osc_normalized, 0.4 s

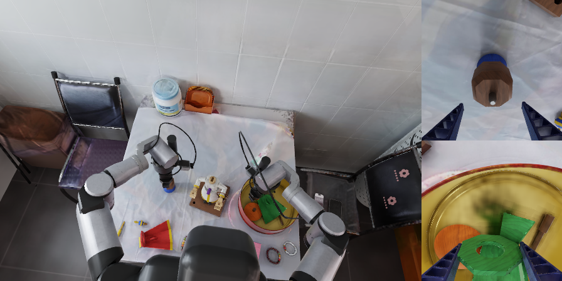R 439 -210 68, 8 6 -99, 64 -77 1, 69. L 449 224 114, 0 0 -100, -97 -26 0, 69. Camera 28 0 1264, 49 3 -87, 11 -99 2

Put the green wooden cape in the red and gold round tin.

[0.003, 0.002, -0.005, -0.006, 0.007, -0.002, -0.62, 0.000, 0.000, 0.000, 0.000, 0.000, 0.000, -0.36]
